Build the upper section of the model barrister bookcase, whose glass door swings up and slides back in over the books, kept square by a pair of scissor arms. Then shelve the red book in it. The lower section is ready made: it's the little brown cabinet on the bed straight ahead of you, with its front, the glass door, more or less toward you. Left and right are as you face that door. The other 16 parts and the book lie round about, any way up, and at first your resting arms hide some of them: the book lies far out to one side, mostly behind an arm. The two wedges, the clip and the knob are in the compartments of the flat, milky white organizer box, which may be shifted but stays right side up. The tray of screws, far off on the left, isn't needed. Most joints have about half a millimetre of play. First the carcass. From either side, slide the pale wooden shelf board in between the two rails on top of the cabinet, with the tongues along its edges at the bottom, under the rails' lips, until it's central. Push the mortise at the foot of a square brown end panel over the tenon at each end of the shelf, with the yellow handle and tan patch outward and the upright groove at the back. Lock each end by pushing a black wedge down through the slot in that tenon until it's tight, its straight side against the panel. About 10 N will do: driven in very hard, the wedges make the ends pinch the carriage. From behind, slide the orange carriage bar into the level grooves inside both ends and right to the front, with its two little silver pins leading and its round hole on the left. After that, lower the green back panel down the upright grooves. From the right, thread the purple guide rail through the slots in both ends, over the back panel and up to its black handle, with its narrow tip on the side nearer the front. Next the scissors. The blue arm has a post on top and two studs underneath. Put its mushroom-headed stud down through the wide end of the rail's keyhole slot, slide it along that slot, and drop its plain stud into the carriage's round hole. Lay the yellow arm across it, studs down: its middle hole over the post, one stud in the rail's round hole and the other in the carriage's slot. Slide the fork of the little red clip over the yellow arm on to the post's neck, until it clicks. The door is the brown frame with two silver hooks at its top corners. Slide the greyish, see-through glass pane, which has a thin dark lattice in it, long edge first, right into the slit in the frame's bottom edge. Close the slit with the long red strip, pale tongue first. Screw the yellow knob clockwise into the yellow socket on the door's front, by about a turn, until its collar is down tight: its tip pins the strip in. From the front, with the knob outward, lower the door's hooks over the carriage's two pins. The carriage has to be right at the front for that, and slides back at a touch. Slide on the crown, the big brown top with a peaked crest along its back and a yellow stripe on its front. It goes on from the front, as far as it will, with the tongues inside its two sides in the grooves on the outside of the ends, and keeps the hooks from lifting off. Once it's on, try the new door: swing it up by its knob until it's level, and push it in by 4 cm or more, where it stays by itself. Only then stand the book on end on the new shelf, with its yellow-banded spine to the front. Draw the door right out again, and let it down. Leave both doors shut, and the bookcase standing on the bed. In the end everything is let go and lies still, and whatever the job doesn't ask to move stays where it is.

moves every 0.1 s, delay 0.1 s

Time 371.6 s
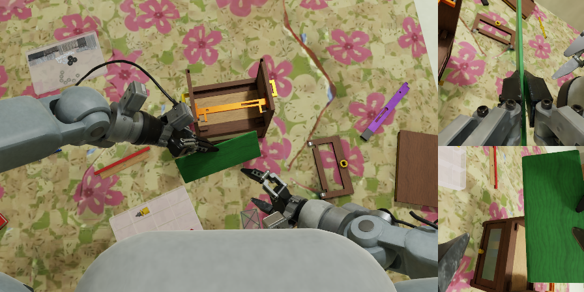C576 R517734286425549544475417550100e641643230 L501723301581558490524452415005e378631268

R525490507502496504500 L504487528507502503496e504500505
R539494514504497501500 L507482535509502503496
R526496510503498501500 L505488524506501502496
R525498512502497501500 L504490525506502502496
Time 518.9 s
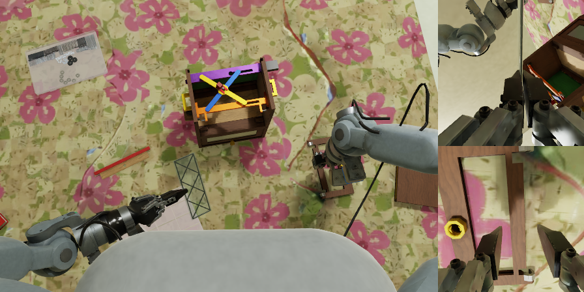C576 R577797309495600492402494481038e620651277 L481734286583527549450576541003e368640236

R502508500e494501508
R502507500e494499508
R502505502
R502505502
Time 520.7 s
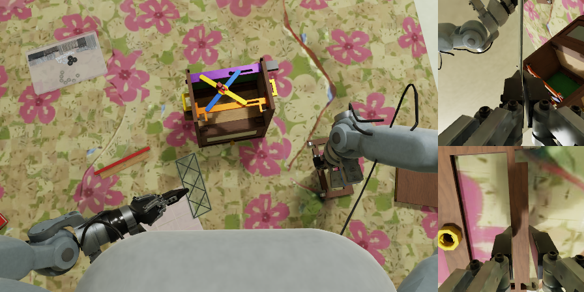C576 R577801308495600492402494481017e618652279 L483735286583528549450576541003e368641237

R501482502 L504501504
R500488502500520499490 L499501502
R500495502500540498490 Le499503494
R500499500500547498490 Le499503493
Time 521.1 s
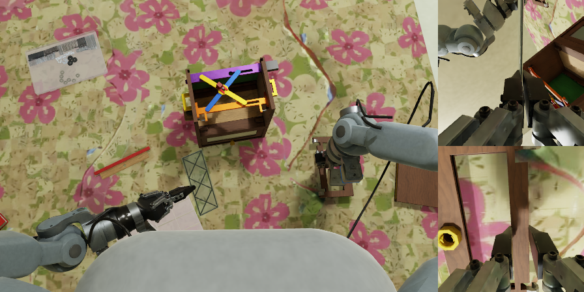C576 R577796309494600493400495501017e621650277 L486735288583527549451577541003e369643239

R500499499499547499490
R500499500499546499490
R501499501500547498490
R503500500499547498490e505516479
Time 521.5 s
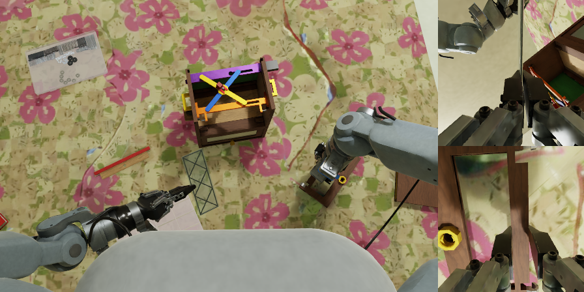C576 R576796309493600497425496566017e623655271 L486735288583527549451577541003e369644237

R501499498499547499490e504517477
R500499499499548499490
R500499499499547499490 Le500503494
R499499502500546499490 Le500503493
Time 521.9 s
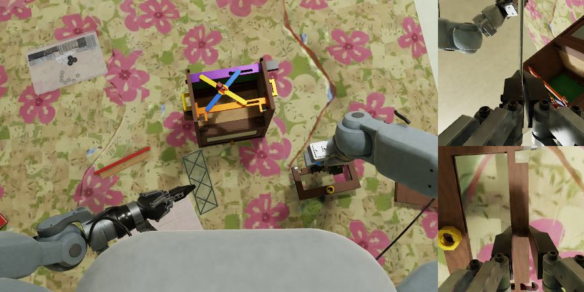C576 R577796309495600500486499599017e624660264 L486735288583527549451576541003e369644237

R500499501500546499490
R496487501502530502490
R499475502504515502490
R492468502506509504490
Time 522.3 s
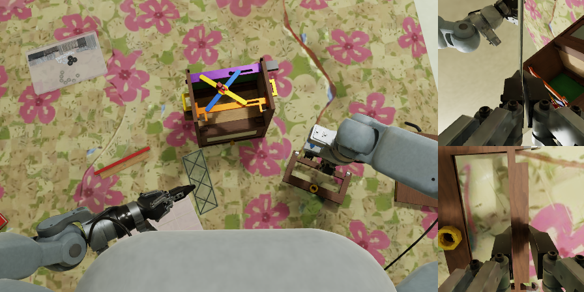C576 R576793309494600504538498592017e626658262 L486735288583527549451576541003e369644235

R482466500506508506490
R480468499505507506490
R478469500505508506490
R476469500505509507490
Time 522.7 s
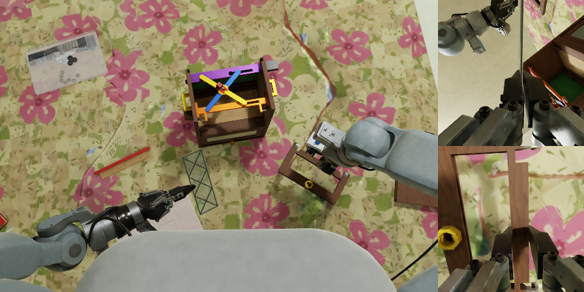C576 R571781309488598513551495586017e632649259 L486735288583527549451576541003e369644235

R474469499505508508490 Le500503494
R472470499505508508490 Le500503494
R471472498505509508490
R470472498505509508490e505490494
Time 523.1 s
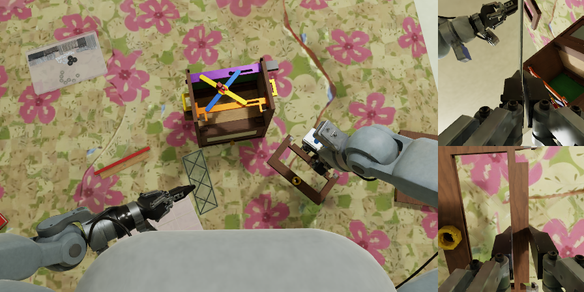C576 R561770309481596521562495578017e636645254 L486735288583527549451576541003e369645234

R470473497504509508490e504489497
R470473497504508508490
R470473498504508509490
R469475497503508509490
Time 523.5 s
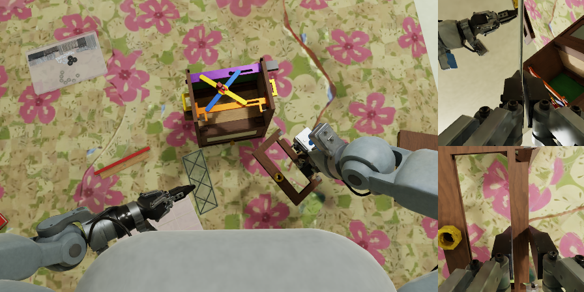C576 R550760307474592530573499568017e637643252 L486735288583527549451576541003e369645234

R468476497503508509490
R467476496504508509490
R467478495503508510490
R466480494502507510490 Le500503494
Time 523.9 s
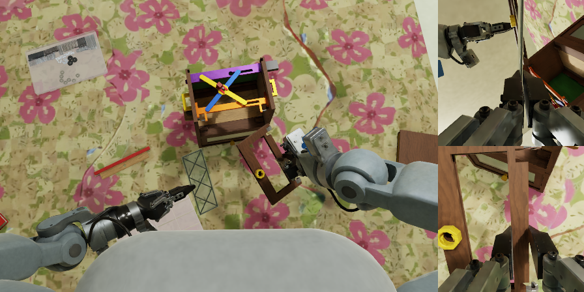C576 R538751306467587537581506559017e638644250 L486735288583527549451576541003e369645233

R469482495502507509490 Le500503494
R478487496502504506490
R482491496501503505490
R481493497501504505490
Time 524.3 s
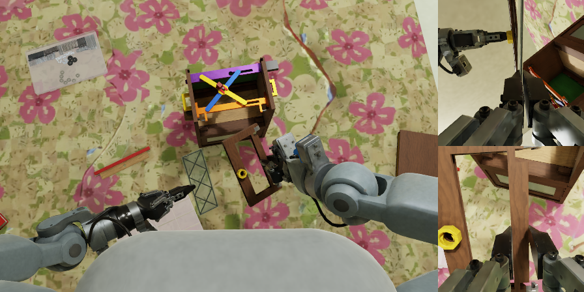C576 R529746304462582542585513552017e637646249 L486735288583527549451576541003e369645232

R481493496501503505490
R484494496501502505490
R488495498501502504490
R490496498500502503490
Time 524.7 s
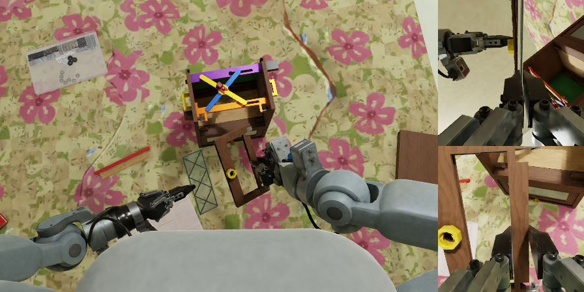C576 R523744303459579545586518548017e636649250 L486735288583527549451576541003e369645232

R491496498
R492496499501501502490
R491496500501502503490
R492497498500502503490
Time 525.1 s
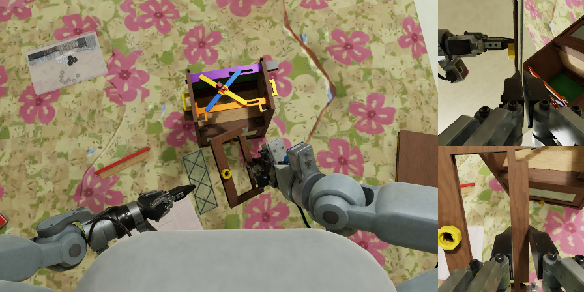C576 R520743302458578546587520546017e635651250 L486735288583527549451576541003e369645232

R494497498 Le500503495
R497497500 Le500503495
R498497501
R498497501
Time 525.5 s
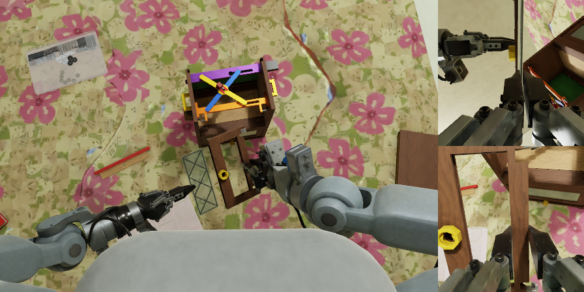C576 R518743301457577546587522545017e635652250 L486735288583527549451576541003e369646231

R498497501
R498497501
R499498501
hold
hold
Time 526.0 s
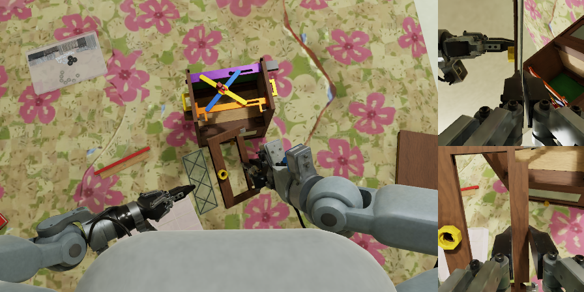C576 R518742301456577547587522545017e635652251 L486735288583527549451576541003e369646231

hold
L503501501
L507501503
L509501504
L508500504
L506500504
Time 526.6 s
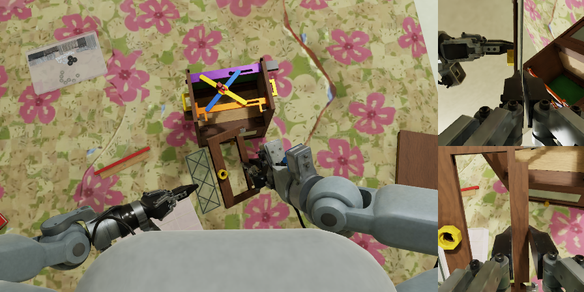C576 R518742301456577547587522545017e635652251 L487736289583528549450577541003e369647231

L505500503
L505500503
L505500503
L505499504
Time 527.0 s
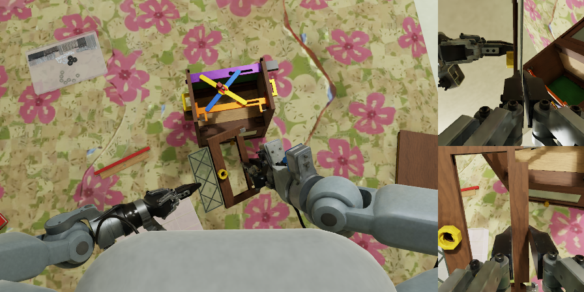C576 R518742301456577547587522545017e635652251 L489737290583528549450576541003e370649232

L506500504
L505499503e502506497
R498500499 L503499502e501504496
R497499499 L501499501
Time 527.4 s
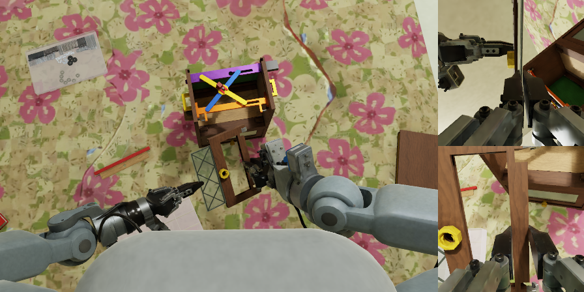C576 R519742302457577547587521544017e635651250 L490737290583528549450576541003e370650232

R498500499
R498500499
R498500499
R498500499
R498500499
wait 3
